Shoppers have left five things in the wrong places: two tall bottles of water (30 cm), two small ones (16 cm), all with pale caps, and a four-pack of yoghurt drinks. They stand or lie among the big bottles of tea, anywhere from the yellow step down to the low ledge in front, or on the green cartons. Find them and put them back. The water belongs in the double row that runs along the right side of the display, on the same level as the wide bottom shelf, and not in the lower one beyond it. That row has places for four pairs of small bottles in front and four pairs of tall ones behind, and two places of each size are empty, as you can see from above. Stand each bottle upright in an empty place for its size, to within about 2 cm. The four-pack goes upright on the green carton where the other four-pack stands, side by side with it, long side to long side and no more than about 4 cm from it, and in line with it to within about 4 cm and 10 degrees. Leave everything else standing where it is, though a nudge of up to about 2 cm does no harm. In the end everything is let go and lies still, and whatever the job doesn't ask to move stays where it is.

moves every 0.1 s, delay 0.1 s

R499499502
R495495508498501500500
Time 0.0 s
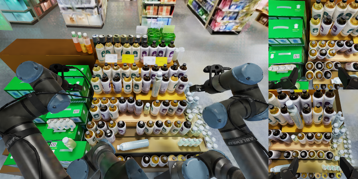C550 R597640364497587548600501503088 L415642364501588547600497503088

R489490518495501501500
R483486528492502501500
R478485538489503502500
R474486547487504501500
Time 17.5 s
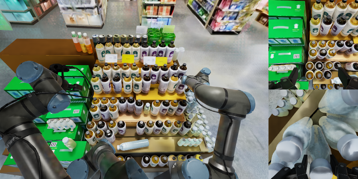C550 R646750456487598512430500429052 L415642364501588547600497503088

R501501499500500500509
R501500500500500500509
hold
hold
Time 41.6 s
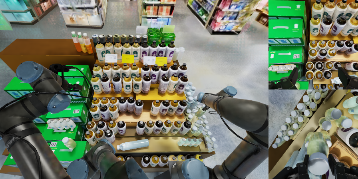C550 R665740395494599514424504435046 L415642364501588547600497503088

R500512500
R500511500
R500511500
R500511500
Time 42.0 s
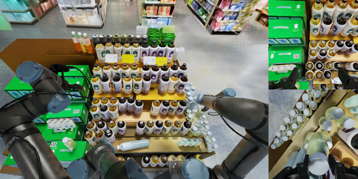C550 R665744395493599514424504435046 L415642364501588547600497503088

R500511500
R500511500
R500511500
R500513500
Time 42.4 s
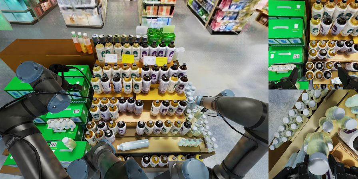C550 R665748395493599514424504435046 L415642364501588547600497503088

R500515500
R500513500
R500513501
R500514500
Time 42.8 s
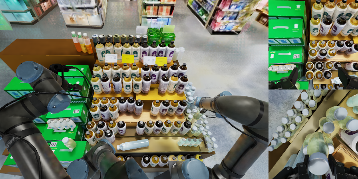C550 R665752395493599514424504435046 L415642364501588547600497503088

R500518500
R500517500
R500517500
R500516500
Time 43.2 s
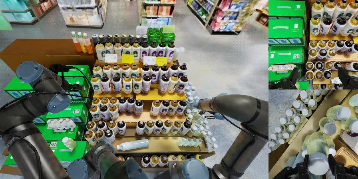C550 R665758395493599514424504435046 L415642364501588547600497503088

R500517500
R500516500
R500517500
R500517500
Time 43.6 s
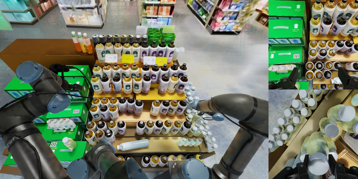C550 R665764395493599514424504435046 L415642364501588547600497503088

R500517500
R500516500
R500516500
R500517500
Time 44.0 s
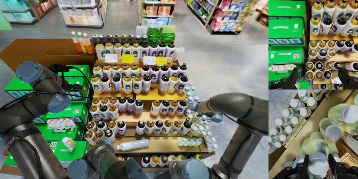C550 R665770394493599514424504435046 L415642364501588547600497503088

R500517500
R500516501
R500516501
R500516501
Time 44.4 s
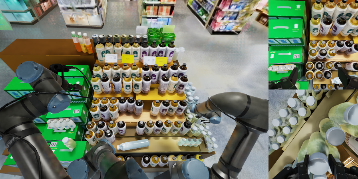C550 R665776394493599514424504435046 L415642364501588547600497503088

R500515501
R500512501
R500511501
R500509501
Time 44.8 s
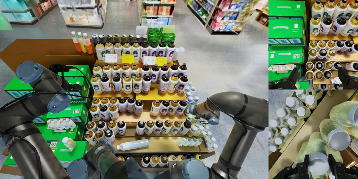C550 R665780394493599514424504435046 L415642364501588547600497503088

R500508501
R500504501
hold
R500500501500500500514
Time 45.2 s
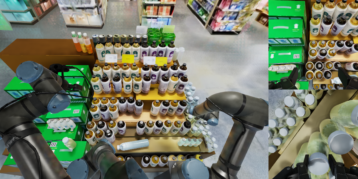C550 R665782394493599514424504435046 L415642364501588547600497503088

R500500501500500500509
R500500501500500500509
hold
hold
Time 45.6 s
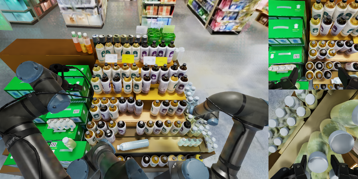C550 R665782395493599514424504435055 L415642364501588547600497503088

hold
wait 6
R500494500
R500489500
R500471500500500500533
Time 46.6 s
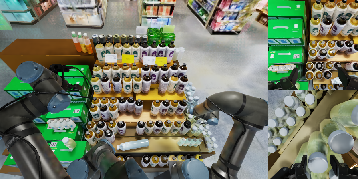C550 R665781395493599514424504435055 L415642364501588547600497503088

R500458500500500500533
R501444500500500500531
R501442501501500500519
R501440500501500500507
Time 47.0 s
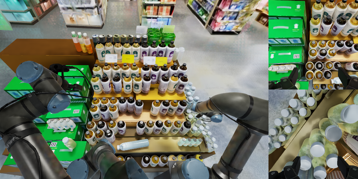C550 R665767395493599514424504435084 L415642364501588547600497503088

R501441501
R501454500
R501466501
R501484500
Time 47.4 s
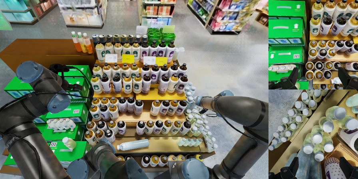C550 R665748395493599514424504435087 L415642364501588547600497503088

R501492500
hold
hold
R509493496
R530478484
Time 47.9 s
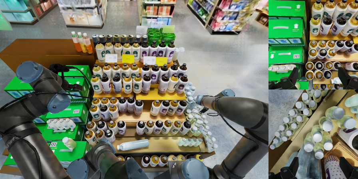C550 R666745394493599514424504435087 L415642364501588547600497503088

R557456465
R577436444
R583423426
R578418414
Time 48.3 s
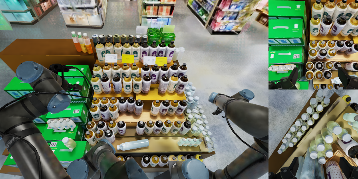C550 R689725376493599514424504435087 L415642364501588547600497503088

R564422411
R546435421
R527457446
R511480475
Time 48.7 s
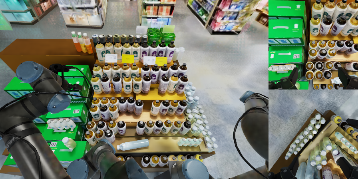C550 R707701347493599514424504435087 L415642364501588547600497503088

R503494494
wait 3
L496505500499498499500
L484518500497492496500
L466537498493483492500
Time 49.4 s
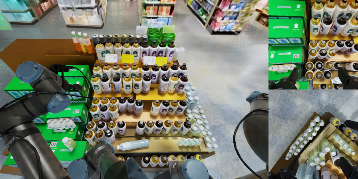C550 R708700345493599514424504435087 L414644364501589546600496506088

L450557493490474488500
L441573485487467484500
L437586476485461482500
L439594466483457481500
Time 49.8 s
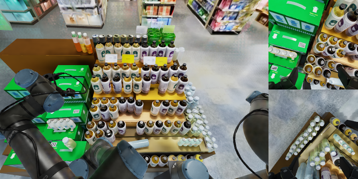C550 R708700345493599514424504435087 L397664361501594535591485538088

L446598456482455481500
L457597447482455482500
L470592443482456483500
L482584443483459484500
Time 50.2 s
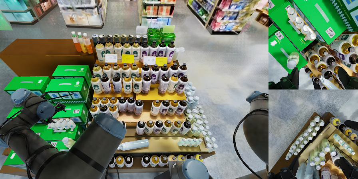C550 R708700345493599514424504435087 L378699345510598515551482584088

L493572447484464485500
L500558454486470488500
L504542465489477491500
L504526478493486495500
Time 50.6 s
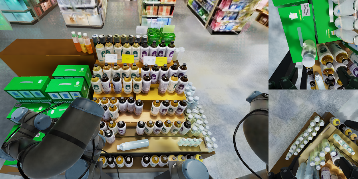C550 R708700345493599514424504435087 L375724327523597502508496600088

L502511491497494497500
L501503498
hold
hold
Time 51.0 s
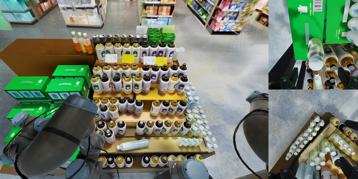C550 R708700345493599514424504435087 L375729323526596500499500600088

hold
L500503499500500500490
L501506499501499500490
L501511498501499500490
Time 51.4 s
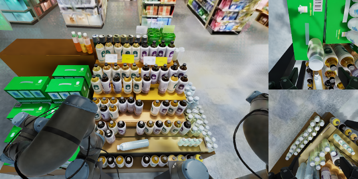C550 R708700345493599514424504435087 L375729323526597500499500600083

L502514498
L503516498
L504517499
L504517499
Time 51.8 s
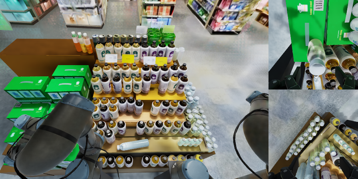C550 R708700345493599514424504435087 L376735323526597501498499600078

L503516499
L504515499
L504515500
L504512500
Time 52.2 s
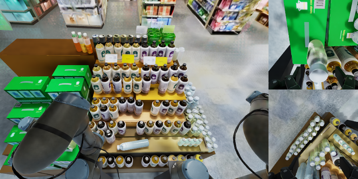C550 R708700345493599514424504435087 L377740322526596501498499600078

L503510500
L503508501
L502508501
L502506501
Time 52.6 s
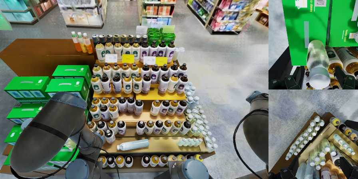C550 R708700345493599514424504435087 L378743322526596501498500600078

L501504500
L501502500
L501500500500500500460
L501500500500500500460
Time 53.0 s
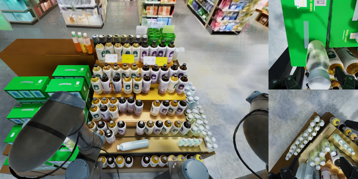C550 R708700345493599514424504435087 L379745322526596501498500600078

L501500500500500500460
L500500500500500500460
L500500500500500500460
L500500500500500500460
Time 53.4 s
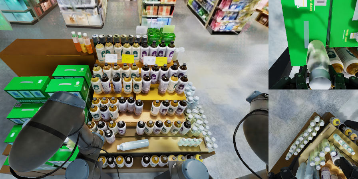C550 R708700345493599514424504435087 L379745322526596501498500600050

L500500500500500500460
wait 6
L500498500
L500496500
L500489500
L499483501
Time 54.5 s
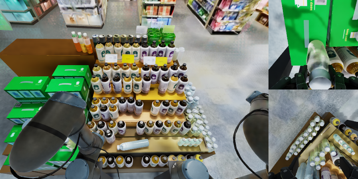C550 R708700345493599514424504435087 L379744322527596501498500600050

L507466502
L515453503
L531449506
L540456508
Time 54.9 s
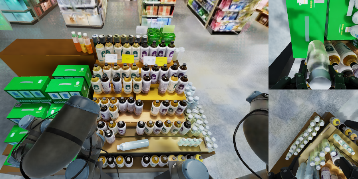C550 R708700345493599514424504435087 L384729323527596501498500600050

L549463510
L549464510
L550464510
L549463510
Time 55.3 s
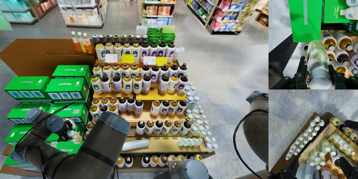C550 R708700345493599514424504435087 L403716326527596501498500600050

L550463510
L549463510
L550463510
L549464510
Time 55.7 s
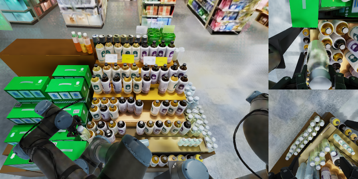C550 R708700345493599514424504435087 L419704329527596501498500600050

L550464510
L550464509
L550463509
L550463510
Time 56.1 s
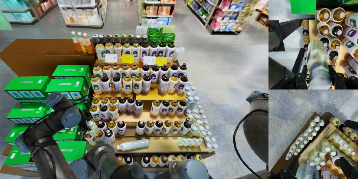C550 R708700345493599515424504435087 L437691331526596501498500600050

L550463510
L550464510
L550464509
L550464510
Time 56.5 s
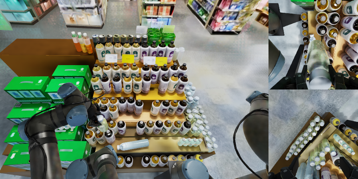C550 R708700345493599515424504435087 L458677335526596501498500600050

L550463510
L550463511
L550463510
L551464511
